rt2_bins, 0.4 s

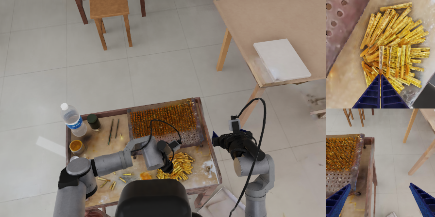R 455 -339 194, 79 11 -60, 13 -99 -1, 103. L 358 -70 44, 10 -26 -96, -78 -62 8, 4. Camera 6 -50 1248, 48 -2 -88, -6 -100 -2

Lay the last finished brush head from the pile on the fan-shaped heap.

0 128 128 128 128 128 128 0 128 128 130 128 128 129 208
